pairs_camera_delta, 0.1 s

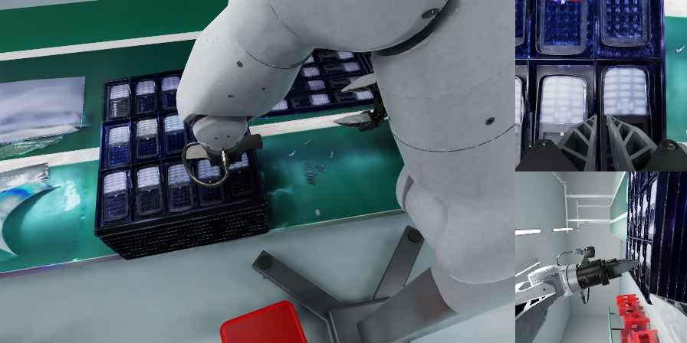R 170 -129 672, -98 17 -9, 2 56 83, 82. L -64 -11 705, -5 32 95, 98 -17 11, 9. Camera 762, -1 -56 -83

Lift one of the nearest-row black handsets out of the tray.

R: position x=+0 y=+0 z=+0 rotation rx=+0.1 ry=+0.0 rz=+0.0 | L: position x=+1 y=+5 z=+8 rotation rx=-0.1 ry=+0.1 rz=+0.0 grip=-1
